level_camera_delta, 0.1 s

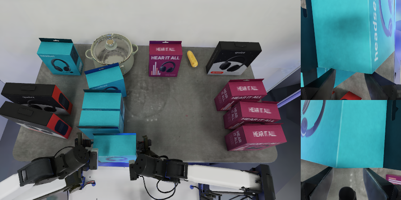R -21 752 149, -45 70 55, -7 -64 76, 41. L -210 740 143, 23 83 51, -1 53 -85, 40. Camera 945, 3 90 44, 100 -4 0

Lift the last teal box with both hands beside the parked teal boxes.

R423482495500497515499 L472498498501510489499
